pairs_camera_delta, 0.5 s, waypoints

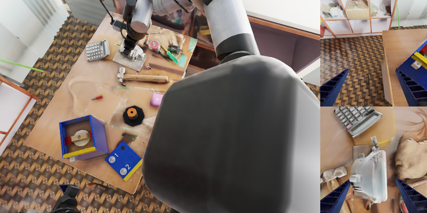R -154 -308 941, -38 12 92, 42 -86 29, 95. L -358 314 594, -74 -14 66, 42 -86 29, 103. Camera 889, 0 -32 -95

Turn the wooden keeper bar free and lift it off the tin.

R: position x=+0 y=-11 z=-33 rotation rx=-0.2 ry=+0.3 rz=+0.2 grip=-1
